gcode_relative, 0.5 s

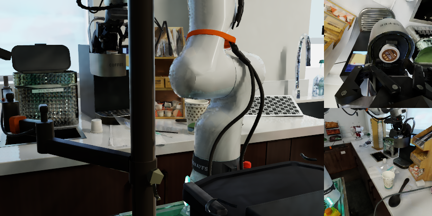R 713 64 319, 35 4 -94, -10 100 0, 70. Camera -682 438 354, 90 -39 -20, -39 -92 0

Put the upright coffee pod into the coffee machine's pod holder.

G91 G1 X-22.3 Y-2.7 Z61.7 A0.0 B0.0 C0.0 S69.9
